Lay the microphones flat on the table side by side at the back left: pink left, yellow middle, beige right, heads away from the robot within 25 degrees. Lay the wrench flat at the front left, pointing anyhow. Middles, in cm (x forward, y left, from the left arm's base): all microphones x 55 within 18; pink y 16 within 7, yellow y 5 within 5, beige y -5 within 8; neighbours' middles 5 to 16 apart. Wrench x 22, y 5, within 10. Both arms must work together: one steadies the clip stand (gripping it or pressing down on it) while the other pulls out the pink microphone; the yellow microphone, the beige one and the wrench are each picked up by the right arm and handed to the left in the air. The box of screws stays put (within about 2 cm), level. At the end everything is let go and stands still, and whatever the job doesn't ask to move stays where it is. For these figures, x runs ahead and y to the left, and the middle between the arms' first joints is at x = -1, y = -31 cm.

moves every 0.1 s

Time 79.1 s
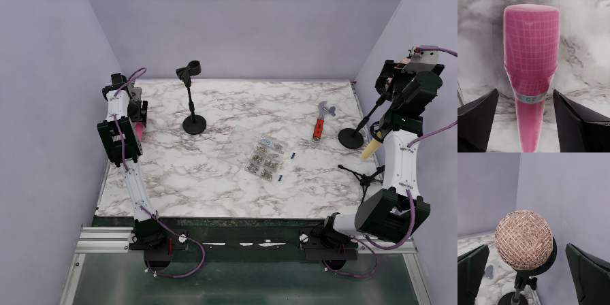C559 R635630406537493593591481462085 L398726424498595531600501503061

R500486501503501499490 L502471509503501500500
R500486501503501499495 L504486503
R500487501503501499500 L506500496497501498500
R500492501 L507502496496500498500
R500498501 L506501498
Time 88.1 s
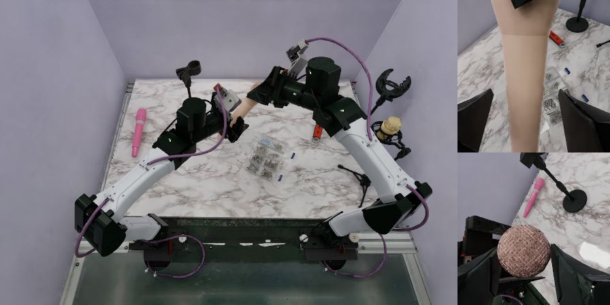C559 R517632384426525562561563548051 L510650379578514561560511421073

L502484499505500498493
L501493499503500499495
hold
hold
hold
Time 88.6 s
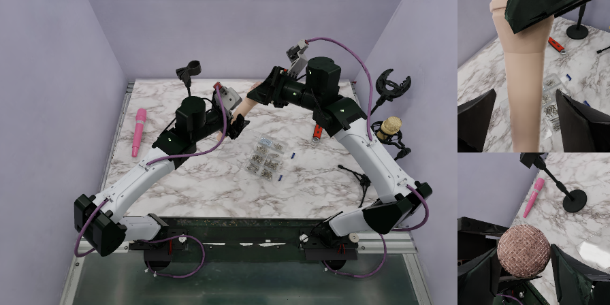C559 R517632384426525562561563548051 L511647379578511561560513421068

L499500499499500500494
L499500499499500500494
L499500499499500500495
hold
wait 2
L499500499500500500493
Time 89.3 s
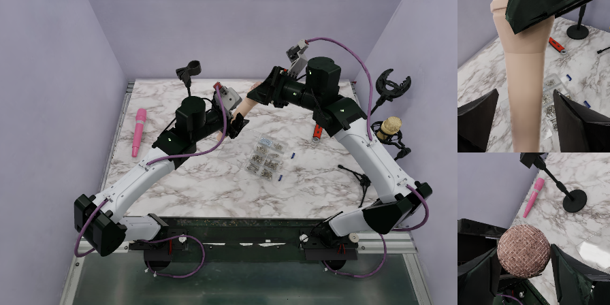C559 R517632384426525562561563548051 L511647379578511561560513421062

L499500499500500500493
L499501499500500500495
hold
L500503500
L500504501
